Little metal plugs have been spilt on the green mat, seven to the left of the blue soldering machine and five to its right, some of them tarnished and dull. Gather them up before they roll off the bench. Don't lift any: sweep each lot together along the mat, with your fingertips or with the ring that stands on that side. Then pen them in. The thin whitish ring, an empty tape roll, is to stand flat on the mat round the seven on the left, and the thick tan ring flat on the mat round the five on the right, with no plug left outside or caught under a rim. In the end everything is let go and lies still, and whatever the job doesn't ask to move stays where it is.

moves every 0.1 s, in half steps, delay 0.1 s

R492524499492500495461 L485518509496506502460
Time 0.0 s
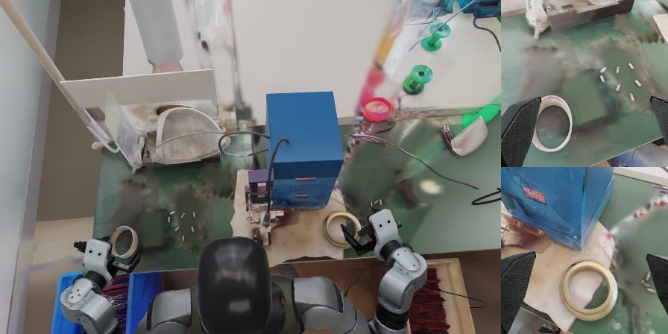C570 R564716298464558573590502543083e570709232 L426719285524559577596496473082e433713222

R484548497484500493461 L471536518492514505460
R470586494471500486475 L449564532485526511467
R463610491463500481494 L433584541481532515487
R457622489458500477500 L426596545479534516500e450462550
R457624489458500477500 L427598541479534516500e451462567
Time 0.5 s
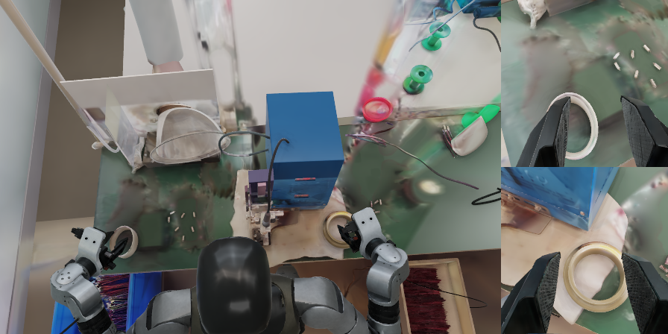C570 R558736297473577558591501542044e569711233 L415734293533570563589498455037e427710229

R463602487465500481500 L439580532483528513500
R471582486471500486500 L456562525489522507500
R485546489483498491500e505502514 L475538506492514505500
R492522493492498495500e506496506 L488518499494508504500
R494506496 L496500498
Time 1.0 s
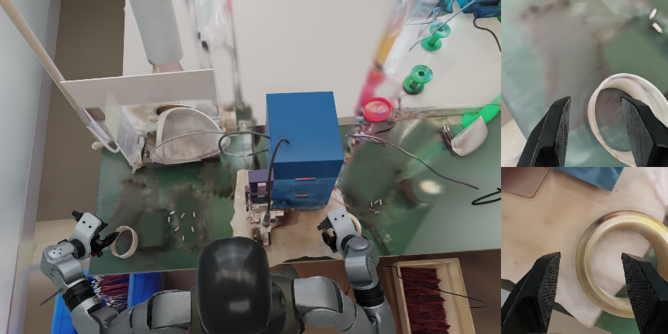C570 R554749295480587545591499541044e569713238 L408745296538576553583497445037e422707238

R494500502 L496492504
R494498502 L496490506
R496498502 L498490506
R496498502 L498492506
R498498502 L500494504
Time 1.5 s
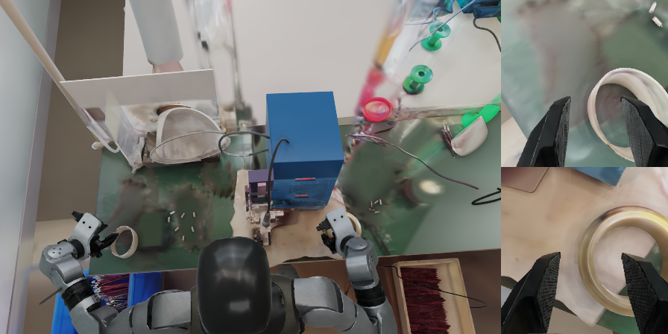C570 R554749295480587545591500542044e569713238 L408745297538576553583498444037e422706239

L498496502
hold
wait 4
R498512500 L500518500
R498524502 L502536500
R500536502 L504552500
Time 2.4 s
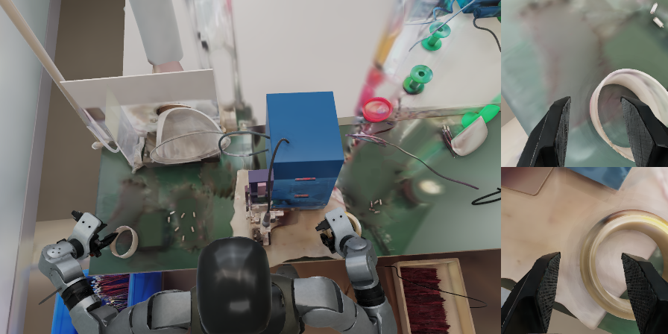C570 R552750295478586545590500543044e569713237 L407746297538576553583499444037e422707239

R504542502 L504560498
R502538502 L502556498
R502534502 L502554498
R504522500500502498460 L502536496498500500464
R504512498498502498460e504494498 L504522496498500500464e498498500
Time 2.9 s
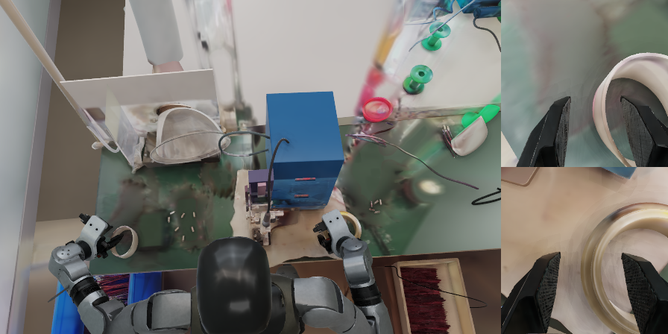C570 R552757296479587545591500542031e568714236 L407756297538576553583499444023e424710242

R504504498500500500469e506492500 L504510496500500500478e496494496
R500502498498500502484 L506508498500500498490
R500502498498500502484 L506508498498500498490
R502502498498502500484 L506508498498500498491
R502502496 L506508498
